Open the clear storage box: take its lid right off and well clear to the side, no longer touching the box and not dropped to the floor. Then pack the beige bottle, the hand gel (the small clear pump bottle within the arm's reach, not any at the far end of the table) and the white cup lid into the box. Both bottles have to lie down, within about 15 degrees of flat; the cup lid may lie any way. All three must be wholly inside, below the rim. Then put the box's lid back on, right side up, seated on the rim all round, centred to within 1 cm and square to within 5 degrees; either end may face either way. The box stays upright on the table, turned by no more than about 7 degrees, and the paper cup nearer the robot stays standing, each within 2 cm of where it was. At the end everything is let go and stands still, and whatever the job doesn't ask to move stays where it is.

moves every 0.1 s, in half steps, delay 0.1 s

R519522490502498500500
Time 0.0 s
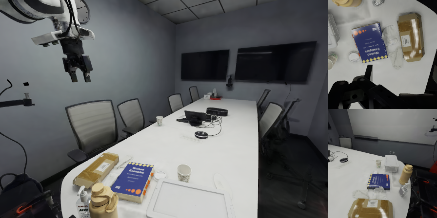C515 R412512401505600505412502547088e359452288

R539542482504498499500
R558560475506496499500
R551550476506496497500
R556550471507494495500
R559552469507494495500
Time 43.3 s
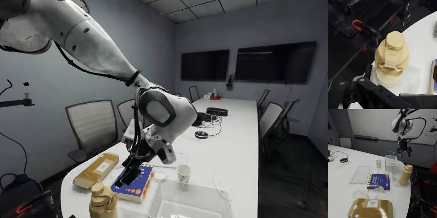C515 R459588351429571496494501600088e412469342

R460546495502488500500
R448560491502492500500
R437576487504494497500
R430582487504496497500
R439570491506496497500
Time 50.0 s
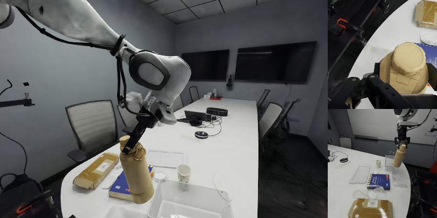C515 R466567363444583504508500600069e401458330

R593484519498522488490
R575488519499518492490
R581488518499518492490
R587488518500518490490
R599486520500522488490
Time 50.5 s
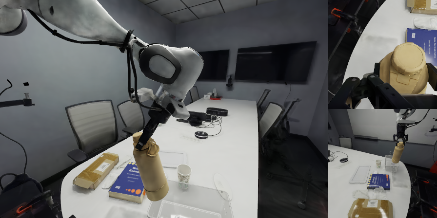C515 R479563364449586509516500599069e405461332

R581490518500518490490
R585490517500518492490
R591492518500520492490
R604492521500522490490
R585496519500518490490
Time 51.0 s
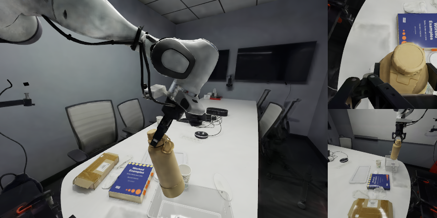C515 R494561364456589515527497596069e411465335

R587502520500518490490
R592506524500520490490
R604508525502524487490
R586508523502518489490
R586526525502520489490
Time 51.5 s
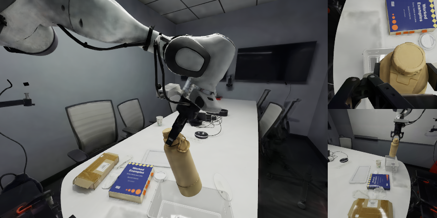C515 R507561365462590520535494593069e417471337

R587542529502520489490
R593554531504524487490
R591574532503522485490
R583586529503522485490
R572586527504520487490
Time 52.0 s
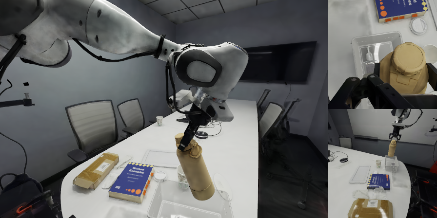C515 R519570367468591526545490589069e425478339

R558590526502516489490
R549590523502514489490
R541572521500510492490
R534576518500508492490
R530580517500506492490
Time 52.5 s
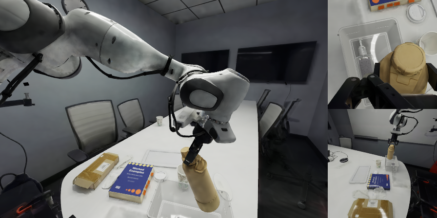C515 R524584368471592528549490587069e430485341

R529560515502506491490
R527564513502504491490
R525562512502504491490
R525560512502502489490
R524558510502502489490
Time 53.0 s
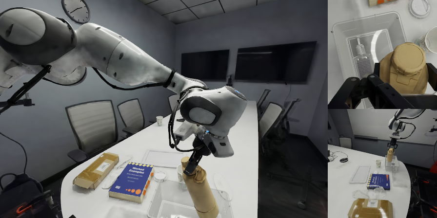C515 R524596369471592528550490586069e432490342

R522552510502502489490
R522544510502502491490
R522532510502502491490
R522524510502502491490
R524522510502502491490
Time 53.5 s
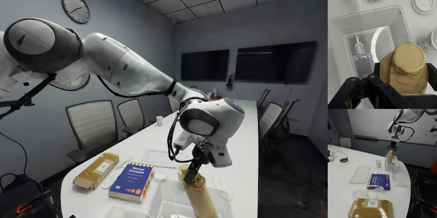C515 R524604369471592528550490586069e434494343

R524522510502502491490
R524524510502502489490
R524526510502502489490
R522522510502502489490
R522516508502502491490
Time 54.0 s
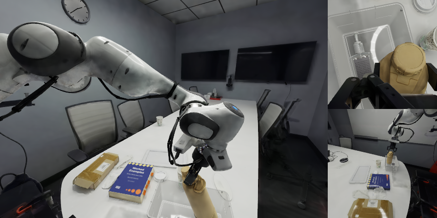C515 R525608369471592528550490586069e435495343

R522510508502502491490
R522506508502502491490
R522506508502502491490
R522506508502502491490
R518506507500502492490
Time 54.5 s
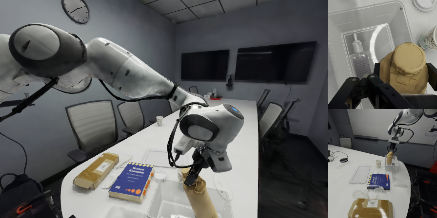C515 R526608370472592528550489586069e435496343

R511506506
R505504503
hold
hold
hold
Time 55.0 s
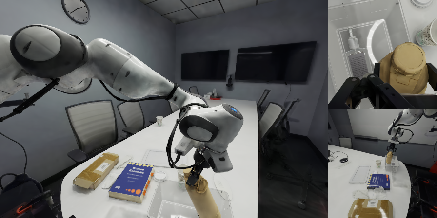C515 R528609370475592529551487585069e435496343

hold
hold
hold
R482506501499500492490
R466512502495500485490
R448518504494500479490
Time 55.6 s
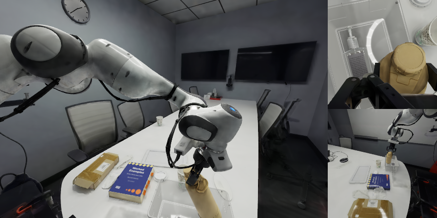C515 R528609371477593529550486585069e434495344

R431520503494500477490
R421522501494500477490
R416522495494500477490
R413524494496498478490
R413524494496498480490
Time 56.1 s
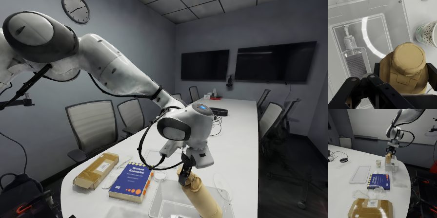C515 R520614374495597524548481586069e424486350

R415528493497496482490
R416530495499496484490
R416532495500496490490
R418534497502494491490
R424538498504492497490
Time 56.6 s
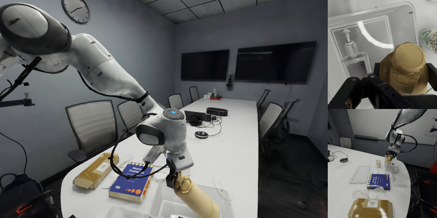C515 R511619376507597522544477587069e418482353

R428540497506492501490
R448548495507492503490
R466554494509492504490
R492560491509494504490
R514568489507494503490
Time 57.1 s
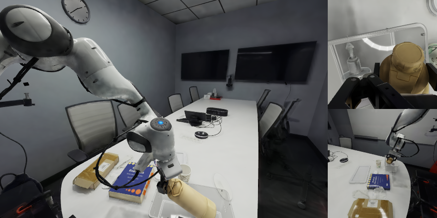C515 R503626377507596526540473588069e418482353

R525580491507494503490
R528588497507494503490
R521592502507494503490
R513588506505492503490
R509568506505494503490
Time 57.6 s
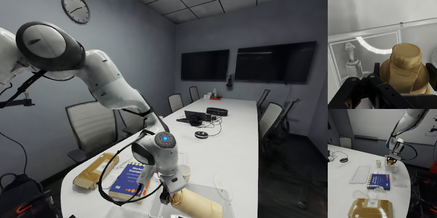C515 R506638376505595529537471588069e425490352

R508558509504494501490
R506548509504496501490
R505542507504496501490
R505532505
R505530503
